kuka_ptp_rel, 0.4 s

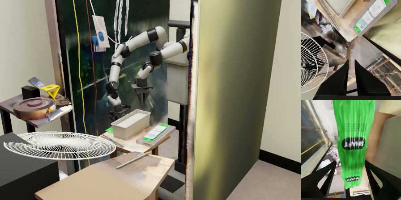R joints -61 36 -91 -72 -66 -41 -16, 380 -176 9, -2 15 -99, -11 98 15, 77. L joints -92 28 -88 -56 12 -16 -74, 536 166 288, 0 1 -100, -83 56 0, 16. Camera 1645 1198 853, -71 -62 -34, -66 75 0

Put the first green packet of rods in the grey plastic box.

R: PTP_REL {A1 -0.65, A2 -0.49, A3 -0.48, A4 -0.44, A5 0.62, A6 0.11, A7 -2.69}
R: GRIP(78.5)
L: GRIP(16.5)
